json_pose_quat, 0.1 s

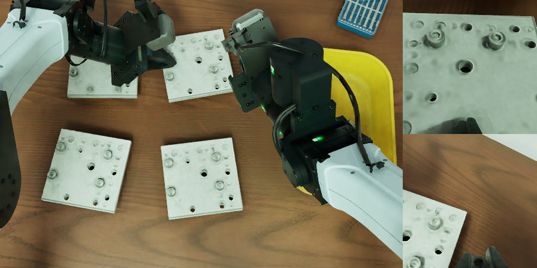R 465 -77 123, 80 29 -52, 43 -88 19, 9. L 478 49 48, 7 -79 -61, -99 -13 6, 0. Camera 142 4 712, 30 -2 -95, 0 -100 2
{"right": {"position": [0.465, -0.077, 0.123], "rotation": [0.030, -0.838, -0.242, -0.488], "gripper": 0.009}, "left": {"position": [0.478, 0.049, 0.048], "rotation": [0.310, 0.684, -0.582, 0.313], "gripper": 0.000}}

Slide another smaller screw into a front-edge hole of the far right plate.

{"right": {"position": [0.452, -0.045, 0.109], "rotation": [0.080, -0.830, -0.214, -0.508], "gripper": 0.002}, "left": {"position": [0.474, 0.053, 0.033], "rotation": [0.306, 0.696, -0.579, 0.294]}}
